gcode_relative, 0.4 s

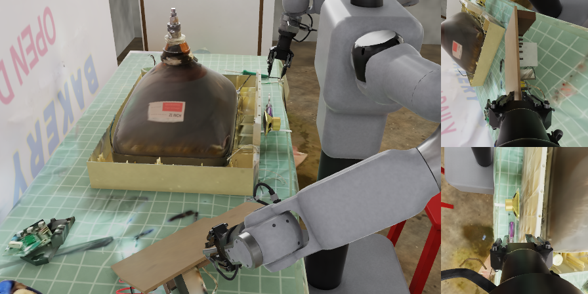R 178 -507 178, 19 3 -98, 98 9 19, 43. L 338 396 150, 41 -57 -72, -47 54 -70, 17. Camera 254 1072 843, 7 -84 -53, -100 -8 0

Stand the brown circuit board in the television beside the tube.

T1 G91 G1 X8.0 Y24.7 Z38.7 A-0.9 B-1.0 C4.2 S43.3
T2 G91 G1 X12.0 Y-12.5 Z15.7 A2.8 B3.3 C0.1 S0.0
